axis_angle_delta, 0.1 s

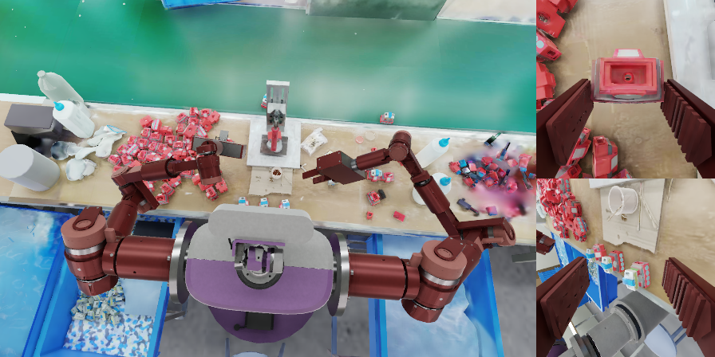R 322 -143 122, -9 73 -67, 1 -68 -74, 52. L 423 161 105, 44 -3 -90, -10 -100 -1, 47. Camera -41 -13 1148, 32 1 -95, 8 -100 1

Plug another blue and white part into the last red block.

right position: 2.6 -1.4 -1.9; rotation: -0.30 -0.85 0.44 13.7; gripper: 5.2
left position: 0.0 0.3 -0.2; rotation: 0.64 0.40 0.65 0.3; gripper: 3.4
